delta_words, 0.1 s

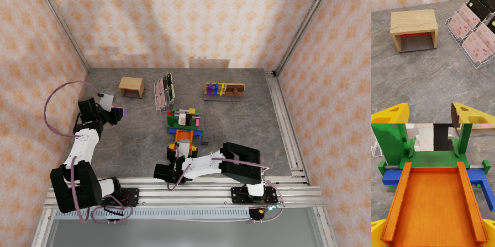R -4 873 367, 8 42 90, 100 1 -9, 80. L -314 782 521, 22 57 79, 96 -1 -26, 38. Camera 953, 1 87 49, 100 -1 0

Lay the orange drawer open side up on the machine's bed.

R left 1 down 8 away 11 tipaway 3 close 42 L open 1
